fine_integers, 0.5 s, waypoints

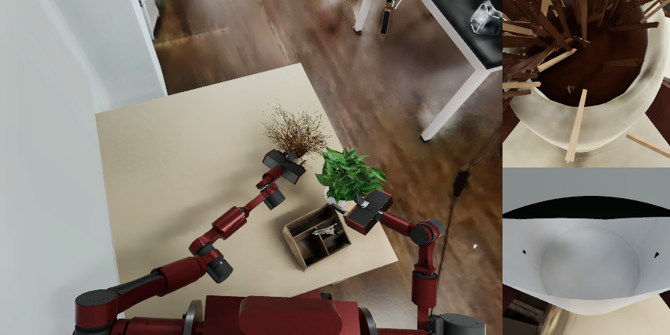R 476 -253 171, 58 64 -50, 74 -68 0, 88. L 698 -98 45, 67 -47 -58, -58 -82 -1, 74. Camera 21 55 1321, 44 2 -90, 4 -100 0
47553,-25313,17063,-22186,-9706,-12704,8812,69764,-9802,4519,24480,-7834,12689,7447

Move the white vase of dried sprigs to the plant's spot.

47546,-25311,17049,-22170,-9710,-12697,4749,69699,-9706,4400,24484,-7833,12684,9200
